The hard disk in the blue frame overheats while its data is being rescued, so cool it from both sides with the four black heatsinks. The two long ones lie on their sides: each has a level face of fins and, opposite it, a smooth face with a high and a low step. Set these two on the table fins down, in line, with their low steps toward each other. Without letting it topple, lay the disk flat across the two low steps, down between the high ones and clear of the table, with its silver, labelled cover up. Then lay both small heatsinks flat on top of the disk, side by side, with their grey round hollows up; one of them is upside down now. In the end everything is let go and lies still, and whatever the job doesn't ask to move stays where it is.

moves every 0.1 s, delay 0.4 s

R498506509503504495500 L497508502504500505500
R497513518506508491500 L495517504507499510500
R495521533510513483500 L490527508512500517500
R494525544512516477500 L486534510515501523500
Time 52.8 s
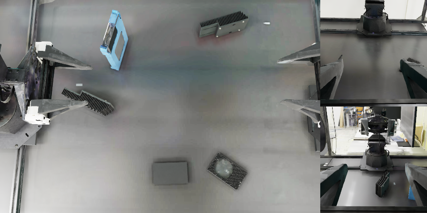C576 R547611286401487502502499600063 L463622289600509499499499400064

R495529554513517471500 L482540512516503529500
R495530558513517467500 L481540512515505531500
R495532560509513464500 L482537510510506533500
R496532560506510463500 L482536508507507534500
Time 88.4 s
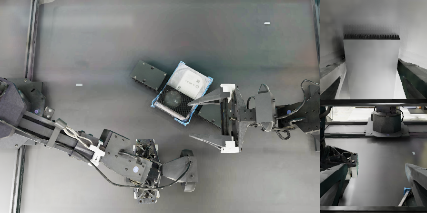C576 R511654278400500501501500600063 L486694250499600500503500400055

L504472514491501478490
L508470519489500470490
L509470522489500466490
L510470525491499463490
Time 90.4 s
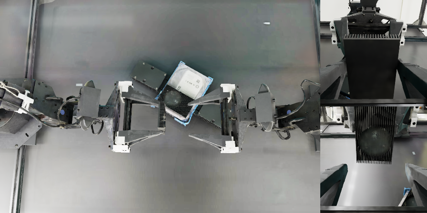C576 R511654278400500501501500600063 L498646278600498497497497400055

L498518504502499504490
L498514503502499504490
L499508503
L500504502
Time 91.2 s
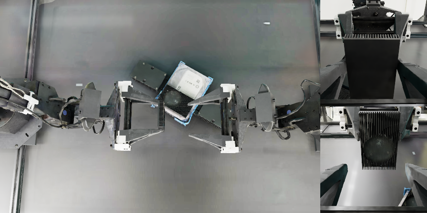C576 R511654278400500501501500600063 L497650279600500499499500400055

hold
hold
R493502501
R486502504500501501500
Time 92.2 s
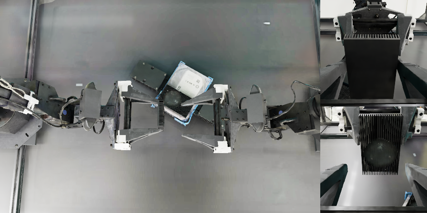C576 R506655278400500501501500600063 L497651280600501499499500400055

R484500503
R487499503
R491499503
R494499503
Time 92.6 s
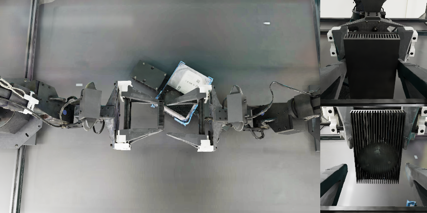C576 R497658279400499501501500600063 L497651280600501499499500400055

R497498503500501500460
R498498503500501501460
R498498502500500501460
R498497502500500501460
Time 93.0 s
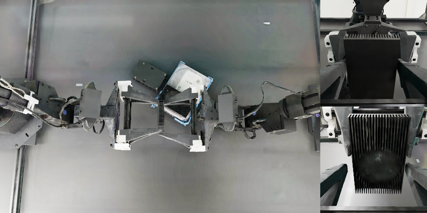C576 R494658279400499501501500600063 L497650280600501499499500400055

R499499501500501500460
R500501500500500499490
R502507498
R502506499
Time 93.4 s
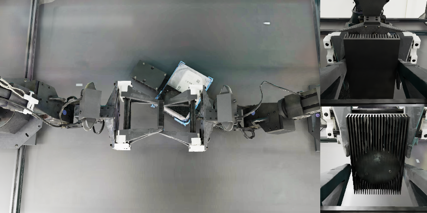C576 R494658279400499501501500600055 L497651280600501499499500400055

R502506499
R502505499
R502504499
R502505499
R502506499
R502505499
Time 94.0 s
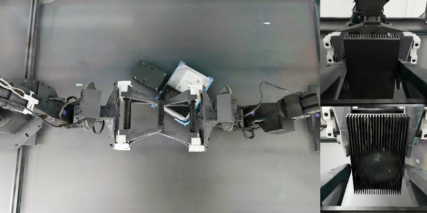C576 R494658279400498501501500600055 L497651280600501499499500400055

R502504500
R502504499
R502504500
R502504500
R501503500
R502504500
R502504500 L501500501500500499514
R501503500 L501498500500500499509
R501503501 L501500500500500499507
R499494499 L501503500
R499493499 L500504499
R499493499 L500504500
R499494499 L499502499
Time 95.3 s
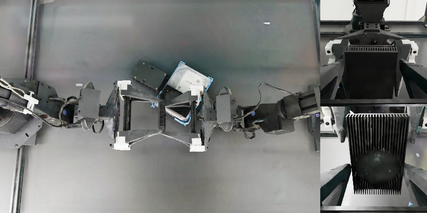C576 R494661279400501502502500600055 L497649280600499499499500400062

R499494500 L499497500500500500500
R499495500 L496495499499500499500
R499495499 L492493498
R499494499 L485495497
R499496500 L477499497
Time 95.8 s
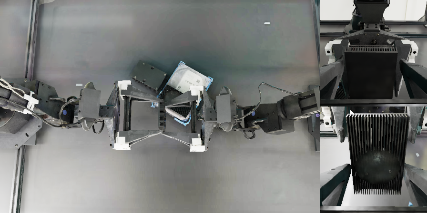C576 R494661279400501502502500600055 L497650280600500499499500400062

R499497500500500500490 L469502499500502502500
R499499501500500499490 L465502500500502503500
R502501505499501494490 L464501501498502506500
R503502507497501490490 L466502503497502510500
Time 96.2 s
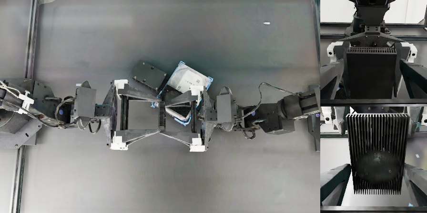C576 R494660279400501502502500600055 L495648280600498499499499400062

R508506514495502482490 L469501502496503514500
R513511520493504476490 L471501503496504517500
R517512526492506472490 L472500503497504518500
R520514526491506470490 L473499504498503518500
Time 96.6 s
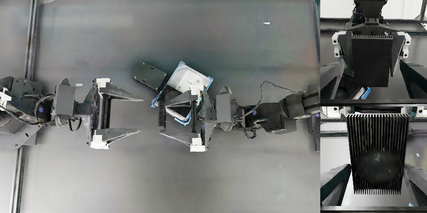C576 R495659279400505501501501600055 L483646280600503497497497400062

R521513527491507470490 L472501503499502519500
R519510527492508471490 L473501504500502520500
R518509526492509470490 L475499503501502521500
R518508525491509470490 L477497503502502522500
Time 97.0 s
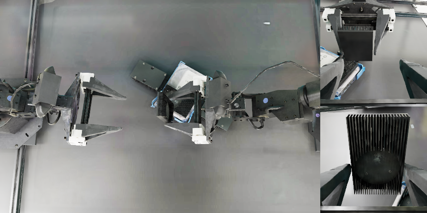C576 R500663286407536504508509599055 L474644280597521492493491401062

R518509525492510468490 L477498503503501524500
R518508525492511467490 L478498503504501526500
R518510524492511465490 L479499504505501527500
R518514523492511464490 L481498505505501527500
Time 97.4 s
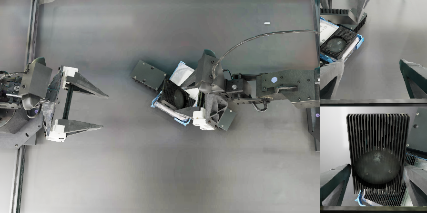C576 R507666294427568506521514597055 L464643281589544489493490401062

R517515521492511464490 L485500504504500524500
R517515520493510465490 L488501503504500520500
R514513516494508470490 L494501502502500512500
R512511513495507476490 L499501500501500506500
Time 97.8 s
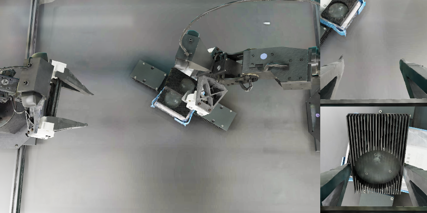C576 R512668301455589506536512593055 L457643282574567490494493400062

R507507508497505486490 L501502500
R503504506499503493490 L502502499
R501503504499502497490 L502501499
R500504503 L503501499
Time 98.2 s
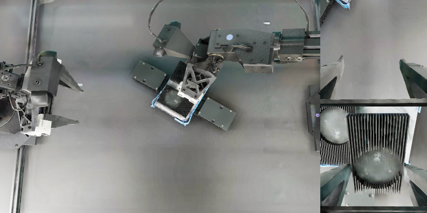C576 R518672307494600501549502587055 L453642283559580493495495400062

R501504503
R501504503
R500502503
R500502502
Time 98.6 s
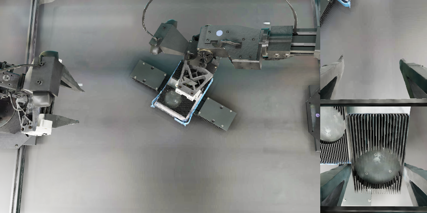C576 R518672307499600500551500586055 L453642283558581494496496400062

hold
hold
hold
hold
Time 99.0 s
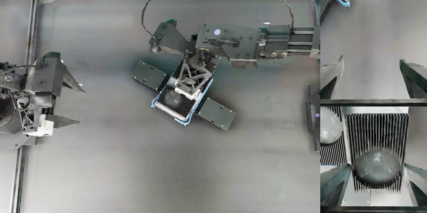C576 R518673308501600500552500586055 L454643283558581494495496400062

R502507500500500499490
R504515500
R503521501
R504525501
R504523501
R505521501
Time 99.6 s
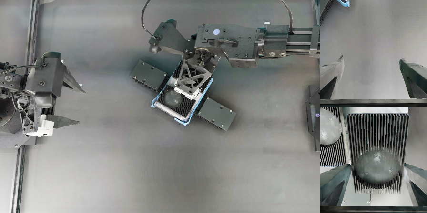C576 R518674308500600500552500586055 L454643283558581494495496400062

R505517500
R505514500
R505509499500500499514
R505507500500500499509
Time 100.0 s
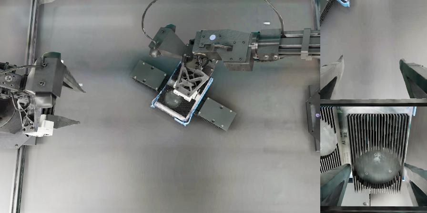C576 R518680309500600500552500585055 L454643283558581494495496400062

R502497500501500501508
R499488501501500503500
R500484500
R500481501
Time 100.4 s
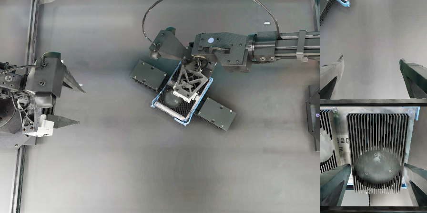C576 R518683309500600500552500585062 L454643283558581494495495400062

R504476499
R507471499
R513461497502498506500
R518455496503497509500
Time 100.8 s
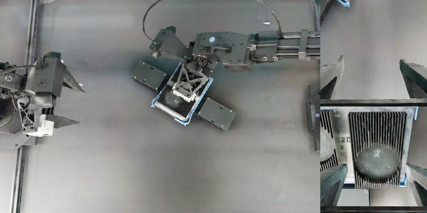C576 R518681309499600500552500585063 L454643283558581494495495400062

R529453493504496513500
R537455491504495515500
R542458490505495517500
R544463489505495517500
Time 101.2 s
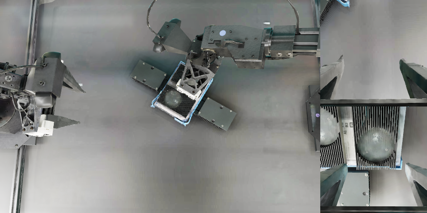C576 R520671308495600501552501585063 L454643283558581494495495400062

R545468489506495518500
R546473489506496518500
R543480491506496517500
R539486491506496516500
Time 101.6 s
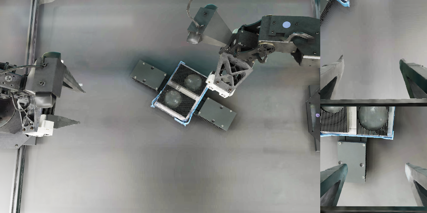C576 R532655305476597506547506588063 L454643283558581494495495400062

R530494493505497512500
R523500495504497509500
R512505497503498504500
R505507499
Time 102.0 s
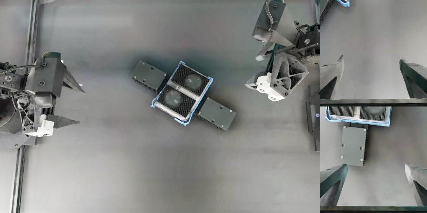C576 R547643302454588511541510591063 L454643283558581494495495400062

R501510500
R500509499
R500509499
R500509499
